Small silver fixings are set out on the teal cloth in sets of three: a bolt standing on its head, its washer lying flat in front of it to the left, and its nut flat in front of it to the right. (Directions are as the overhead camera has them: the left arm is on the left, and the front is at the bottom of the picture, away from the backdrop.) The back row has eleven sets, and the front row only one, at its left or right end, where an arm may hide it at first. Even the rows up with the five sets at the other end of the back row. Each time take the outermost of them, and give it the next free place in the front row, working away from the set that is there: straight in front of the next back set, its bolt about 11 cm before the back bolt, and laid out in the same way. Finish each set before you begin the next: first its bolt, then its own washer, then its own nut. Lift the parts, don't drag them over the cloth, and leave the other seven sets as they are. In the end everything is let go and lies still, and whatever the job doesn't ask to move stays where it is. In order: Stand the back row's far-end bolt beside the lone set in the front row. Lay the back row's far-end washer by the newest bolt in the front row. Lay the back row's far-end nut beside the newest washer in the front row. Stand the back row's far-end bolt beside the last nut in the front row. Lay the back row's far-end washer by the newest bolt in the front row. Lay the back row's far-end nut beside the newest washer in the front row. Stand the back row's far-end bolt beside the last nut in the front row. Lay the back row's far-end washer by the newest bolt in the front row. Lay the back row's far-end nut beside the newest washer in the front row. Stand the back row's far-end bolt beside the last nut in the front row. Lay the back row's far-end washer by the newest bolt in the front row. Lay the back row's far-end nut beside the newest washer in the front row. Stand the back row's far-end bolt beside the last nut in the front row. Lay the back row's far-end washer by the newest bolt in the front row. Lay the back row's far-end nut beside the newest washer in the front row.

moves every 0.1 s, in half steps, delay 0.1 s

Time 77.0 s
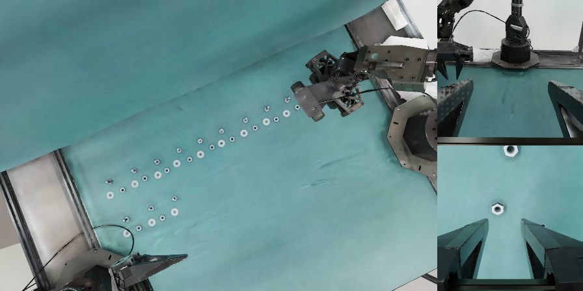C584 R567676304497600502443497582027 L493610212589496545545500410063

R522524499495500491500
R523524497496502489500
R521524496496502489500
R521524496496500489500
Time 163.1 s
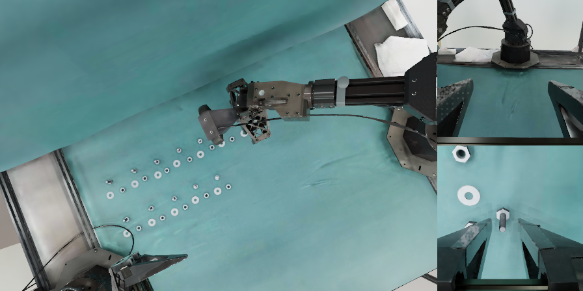C584 R520683288500600500457500590021 L493610212589496545545500410063

R503514499
R501508498
R500504500500498500479
R500502500500500500479
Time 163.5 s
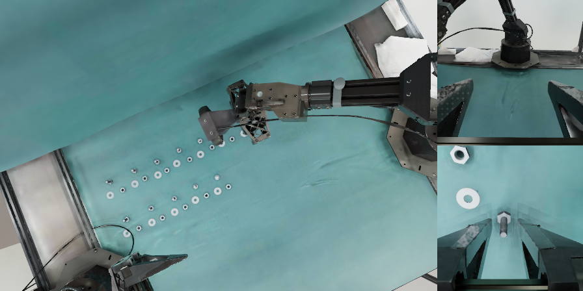C584 R520685288501600500457500590015 L493610212589496545545500410063

R501502498500500500491
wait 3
R500492500
R501482498
R500464500
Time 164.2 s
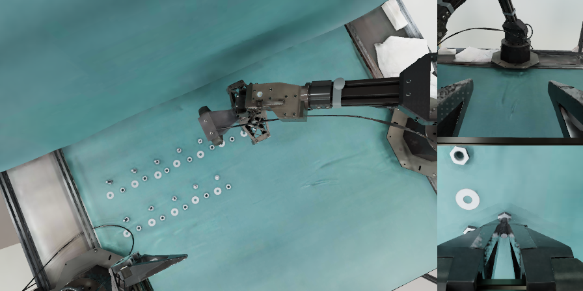C584 R520685288501600500457500590003 L493610212589496545545500410063

R497446501
R493434501
R488428502501500507498
R488440502501500507498
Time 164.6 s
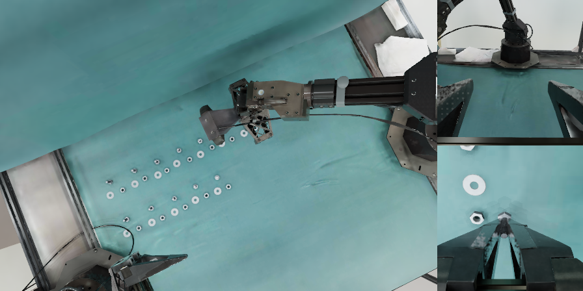C584 R522680288504600500457502590003 L493610212589496545545500410063

R487454501501500507498
R487466501501500507498
R487470501501500507498
R488470502501500507498
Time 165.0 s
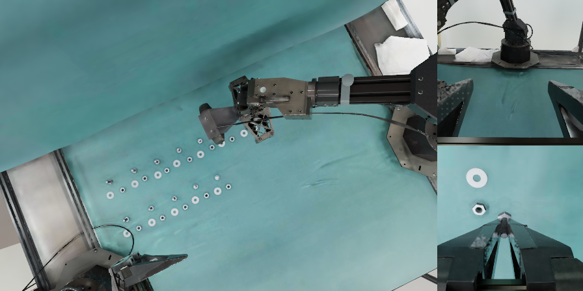C584 R522678288505600500457502590003 L493610212589496545545500410063

R488470502501500507498
R489472500501500507498
R491480500
R493488501
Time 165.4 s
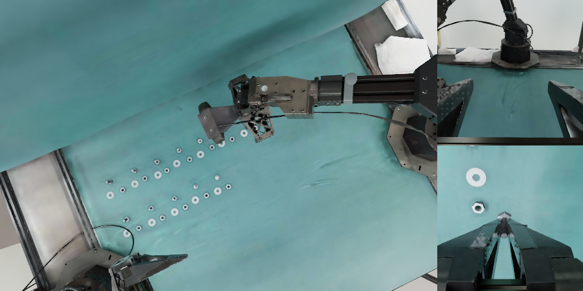C584 R521676288502600500457501590003 L493610212589496545545500410063

R496494500
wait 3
R499498493
R497498486500502500498
R494498454500510500498
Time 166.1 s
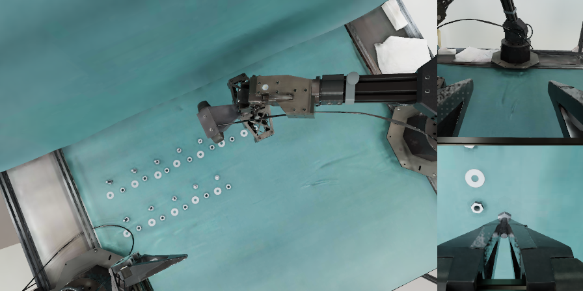C584 R520674288501600501458500591003 L493610212589496545545500410063

R490498424500514500498
R487500390500520500498
R484502371498522499498
R485512374499522497498
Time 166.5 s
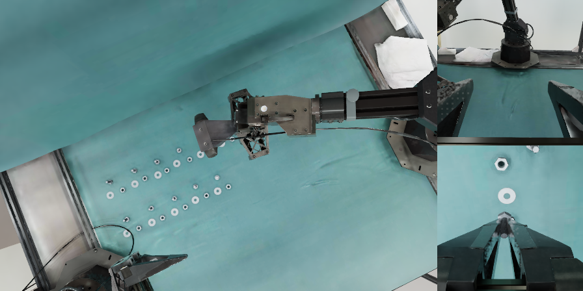C584 R518672276500600501470499595003 L493610212589496545545500410063

R489524386500520496498
R496538420500514496498
R497544446502510496498
R500550476500506496498
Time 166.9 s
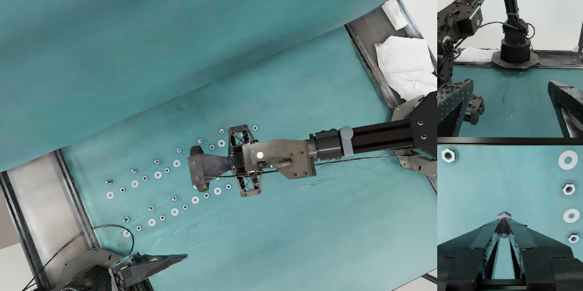C584 R516673258499600500481499598003 L493610212589496545545500410063

R500554491
R502554496
R505556498
R510552498
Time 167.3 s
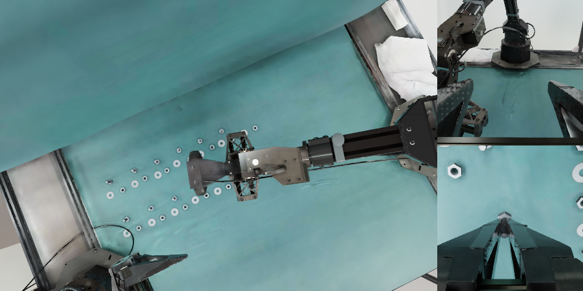C584 R514678256499600500483500598003 L493610212589496545545500410063

R511546500501500494498
R511538500502500494498
R511530500501500494498
R513528499501500494498
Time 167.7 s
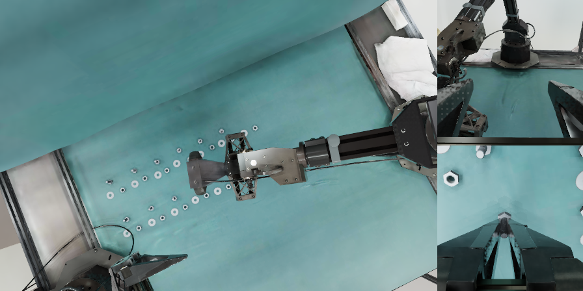C584 R514681256498600500483500599003 L493610212589496545545500410063

R513528499501500494498
R513528499501500494498
R511524500
R509520500502500494520
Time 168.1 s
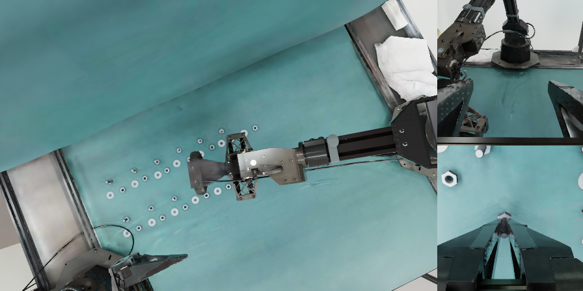C584 R515683256499600500483500599003 L493610212589496545545500410063

R505512498502500496520
R504508500501500498514
hold
hold
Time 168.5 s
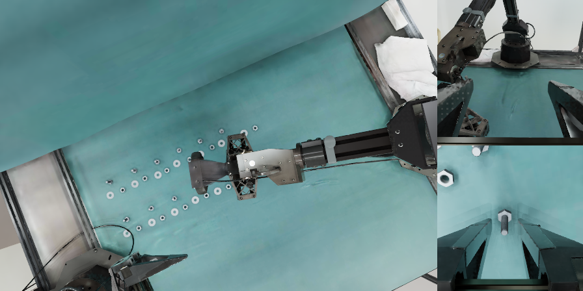C584 R516685256501600501483500599021 L493610212589496545545500410063

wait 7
R498496499
hold
hold
hold
hold
hold
hold
R499490502
R499486502
R498472499
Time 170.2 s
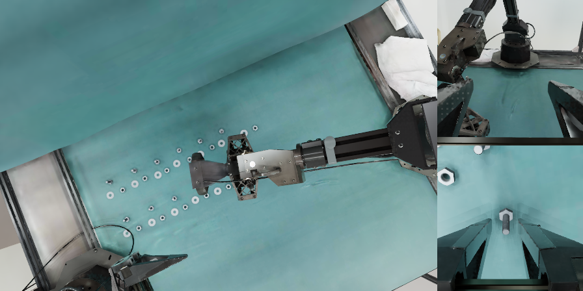C584 R516685256502600501483499599021 L493610212589496545545500410063

R496460500
R495450515498494504500
R495446526498490506500
R499458563500482504512
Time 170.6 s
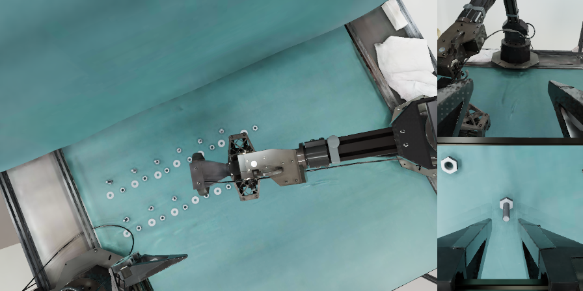C584 R517681256503600501480500598021 L493610212589496545545500410063

R507472595501476503512
R512486612499474502507
R512496612499474502500
R511502585499482502500
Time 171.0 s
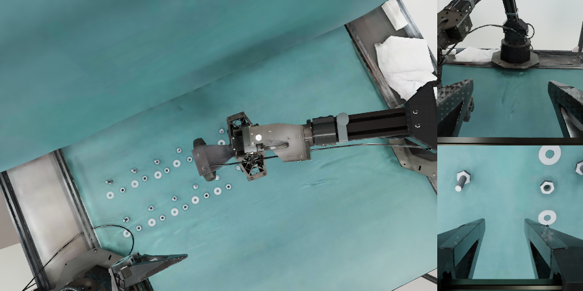C584 R518678270502600501464500593033 L493610212589496545545500410063

R508502562499488502500
R503502532499492502500
R504500517
R502498510
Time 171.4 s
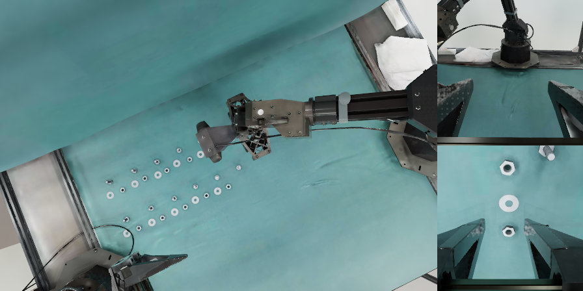C584 R520680279502600501458500591033 L493610212589496545545500410063

R501496507
R499494508
R499494506
R499496506
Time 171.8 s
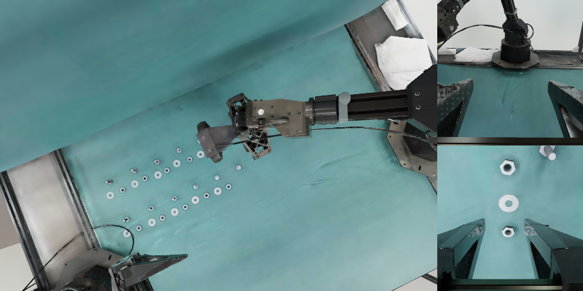C584 R520680279502600501457500590033 L493610212589496545545500410063

R499496506
hold
hold
hold
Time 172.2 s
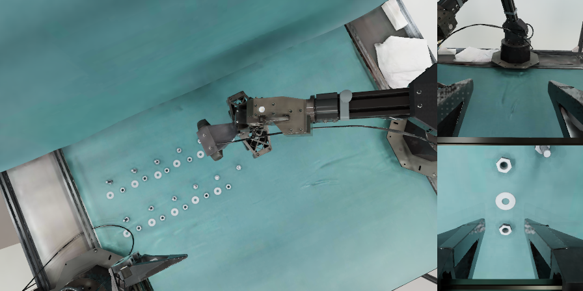C584 R520679280502600500457500590033 L493610212589496545545500410063

hold
R499514497
R498528499
R500542500
R503554497
R505556498
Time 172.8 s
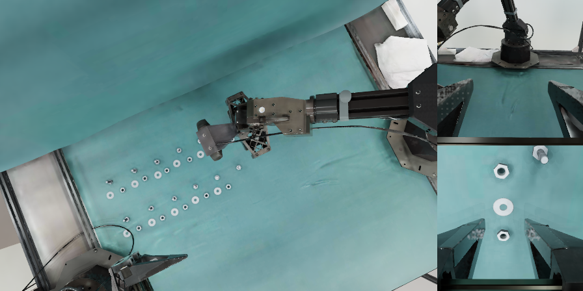C584 R519681280499600500457499590033 L493610212589496545545500410063

R507546499
R506534501
R507528499
R506528501
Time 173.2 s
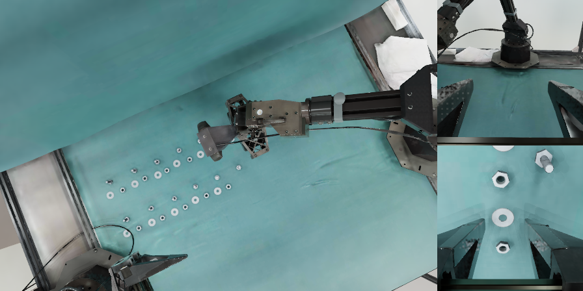C584 R519685280499600500457499590033 L493610212589496545545500410063

R506526501
R507524499
R507524499
R506522501
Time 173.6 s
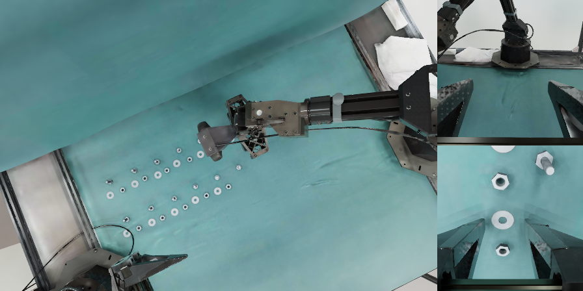C584 R519686280499600500457499590033 L493610212589496545545500410063

R507522499
R507520499
R504514500
R503508499
R503508499
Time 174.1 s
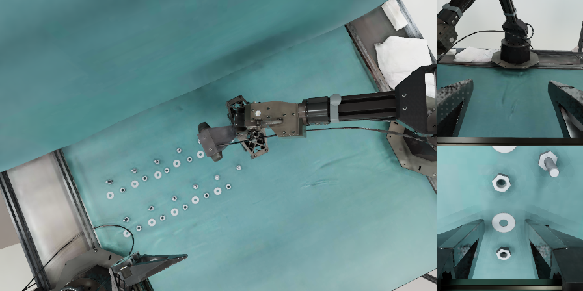C584 R519688280501600500457500590033 L493610212589496545545500410063

R502508501500500500467
R503508499500500500467
R504508502501498498481
R504506500501500498482
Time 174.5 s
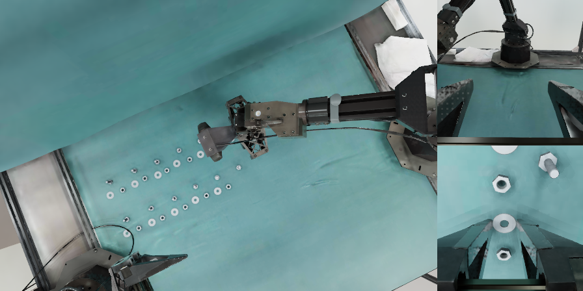C584 R519688280500600500457500590019 L493610212589496545545500410063

R504508500501500498482
R504506502501500498482
R504508502
R504508500
R502506501
R504508502
R504508502
R504508500
R506508502
R506508502
R504508502
R504508500
R504500500
R504492502
R504474500
R502458501
R494442493
R489432486500496504490
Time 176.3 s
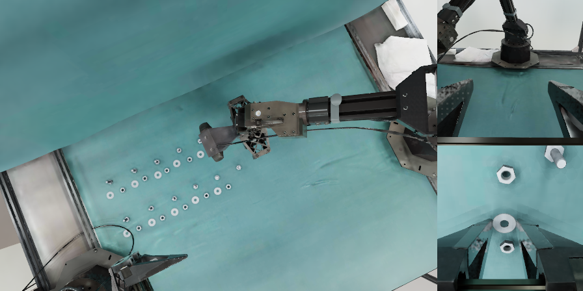C584 R521687280504600500457501590019 L493610212589496545545500410063

R483434453501490507490
R481442420499486506490
R475456382499478506490
R476466365499476506490
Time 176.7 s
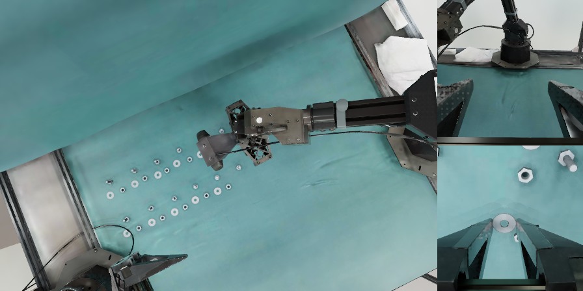C584 R520680273504600501452501588019 L493610212589496545545500410063

R479484369500476504490
R484498382499480502490
R486508417499486502490
R489514445499492502490
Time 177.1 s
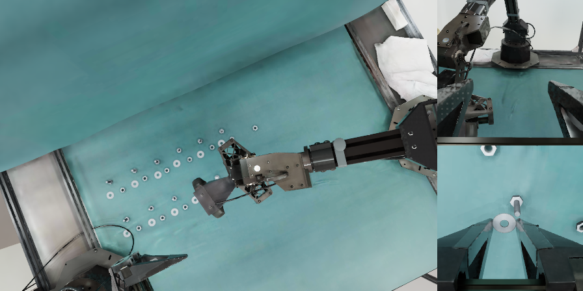C584 R517678250502600501439501579019 L493610212589496545545500410063

R491522470
R494526484
R493526491
R495528491
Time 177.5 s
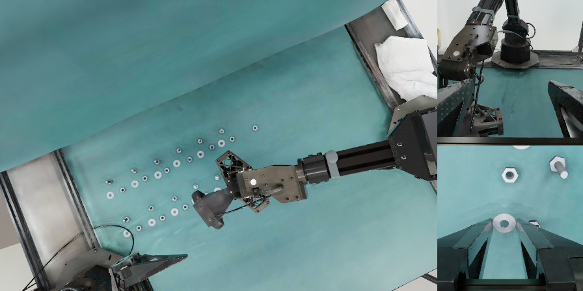C584 R516683248502600501438500579019 L493610212589496545545500410063

R499524493
R501518492
R501508492
R503502493
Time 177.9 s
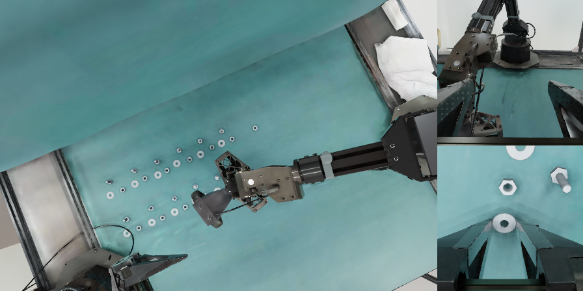C584 R515686248501600501438500579019 L493610212589496545545500410063

R501500492
R503500493
R503500493
R502498494
R501498494500500500514
R502498494500498500509
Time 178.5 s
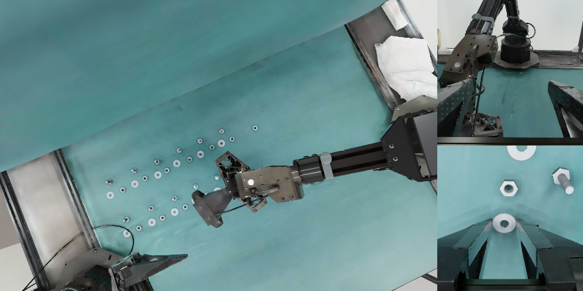C584 R515687247501600501439500579019 L493610212589496545545500410063

R501496494499498502506
hold
hold
R497496501
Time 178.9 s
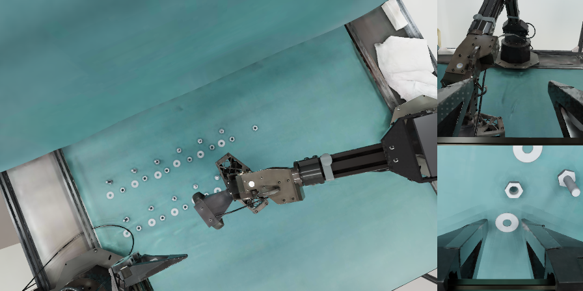C584 R516687247501600501438500579027 L493610212589496545545500410063

R497496501
R497496501
R497494501
R497496501
R498494499
R499496502
R497496501
R499496502
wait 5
R500492500
R500484500
